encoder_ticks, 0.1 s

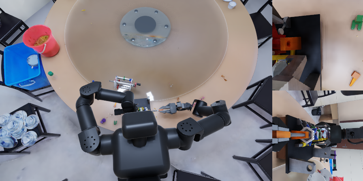R joints -60 -70 129 -87 -44 -58 31, 219 -203 113, 0 96 -26, 100 0 0, 14. L joints -82 21 -106 -121 -73 -68 -39, 218 19 101, 4 -13 -99, 100 1 4, 83. Camera 10 4 1258, 33 -1 -94, -9 -100 -2
1363,1254,3511,1058,1551,1385,2403,14,1119,2292,837,672,1214,1275,1600,83

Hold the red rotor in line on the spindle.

1361,1257,3510,1047,1560,1396,2391,0,1122,2292,835,675,1209,1276,1601,43
